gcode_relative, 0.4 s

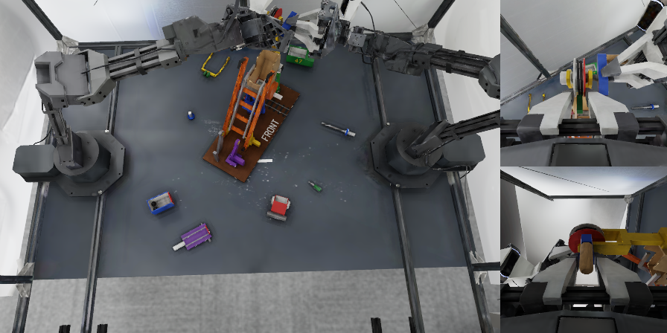R 229 -110 313, 29 96 1, 2 0 -100, 20. L 222 -55 321, 64 -36 -68, -51 -86 -2, 16. Camera -319 -13 968, 30 1 -95, -2 -100 -1

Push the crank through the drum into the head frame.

T1 G91 G1 X-2.7 Y-5.2 Z-0.1 A0.0 B0.0 C0.0 S0.0
T2 G91 G1 X-0.1 Y-0.6 Z-0.1 A0.0 B0.0 C0.0 S0.0
